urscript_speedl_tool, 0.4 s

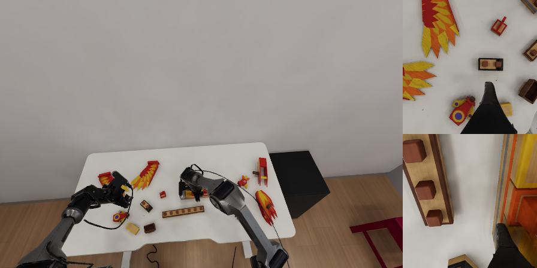R -19 1026 420, 25 97 3, -9 0 100, 31. L -343 828 327, 24 90 36, 81 2 -59, 47. Camera 1073, -1 77 63, 100 1 0

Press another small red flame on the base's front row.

speedl(in_tool([-0.004, 0.005, -0.008, 0.00, 0.02, 0.00]), a=5) # right
rq_move(133) # right
speedl(in_tool([0.005, 0.007, 0.002, -0.01, -0.01, 0.03]), a=5) # left
rq_move(189) # left
